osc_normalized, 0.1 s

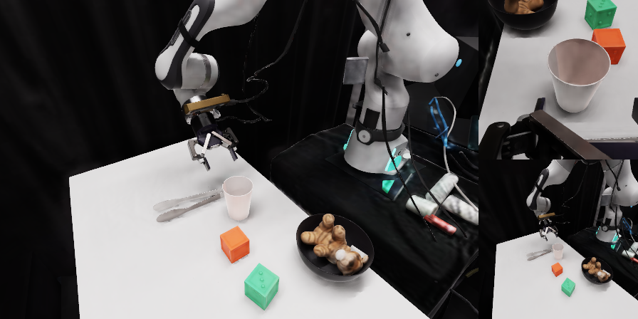R 442 -165 131, 0 79 -61, 100 0 0, 83. Camera 690 363 556, -41 -71 -57, -86 51 -3

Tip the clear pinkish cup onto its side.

[-0.001, 0.062, -0.053, 0.000, 0.000, 0.000, -1.00]
